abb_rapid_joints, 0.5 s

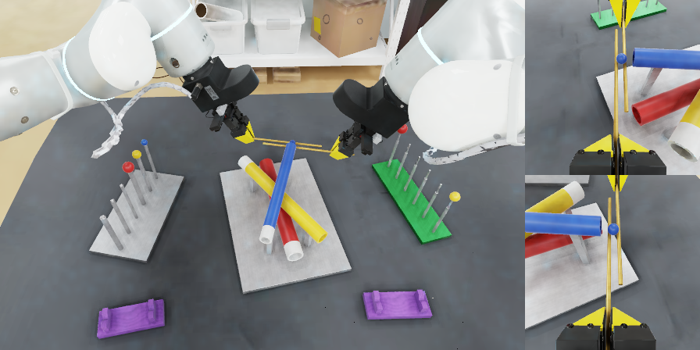R joints 23 -46 -12 101 -15 56 -51, 685 -130 78, 9 48 -88, 98 -21 -1, 3. L joints 6 -64 -13 60 31 22 82, 733 49 82, -10 -48 -87, -98 20 0, 4. Camera 183 23 592, 66 -1 -75, -2 -100 -1
T_ROB_R: MoveAbsJ [23.3,-45.8,-12.0,101.2,-15.5,55.6,-51.1], vmax, fine, tool0;
T_ROB_R: g_MoveTo 3.4;
T_ROB_L: MoveAbsJ [5.7,-63.6,-12.9,59.7,31.3,21.7,82.5], vmax, fine, tool0;
T_ROB_L: g_MoveTo 3.6;

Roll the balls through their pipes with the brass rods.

T_ROB_R: MoveAbsJ [23.9,-43.2,-11.7,101.4,-15.4,53.2,-51.1], vmax, fine, tool0;
T_ROB_R: g_MoveTo 0.0;
T_ROB_L: MoveAbsJ [3.9,-63.3,-13.4,58.8,30.7,20.2,81.4], vmax, fine, tool0;
T_ROB_L: g_MoveTo 0.0;
